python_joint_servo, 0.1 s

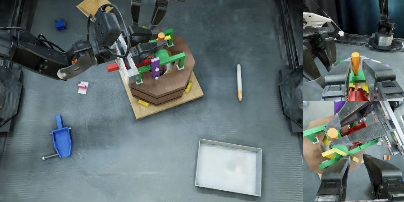R joints -30 30 -28 39 95 -120, 116 15 193, -60 20 -78, 3 98 22, 25. L joints -1 4 41 -33 -45 24, 77 -23 211, 36 -93 -8, -93 -36 -1, 14. Camera -247 -8 722, 33 1 -94, 0 -100 0
right.servo_j([-0.527, 0.522, -0.486, 0.683, 1.652, -2.100])
right.gripper.move(0.025)
left.servo_j([-0.015, 0.075, 0.708, -0.581, -0.789, 0.413])
left.gripper.move(0.014)

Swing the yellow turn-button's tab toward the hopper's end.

right.servo_j([-0.542, 0.510, -0.508, 0.687, 1.675, -2.075])
right.gripper.move(0.026)
left.servo_j([-0.016, 0.070, 0.707, -0.583, -0.793, 0.412])
left.gripper.move(0.000)
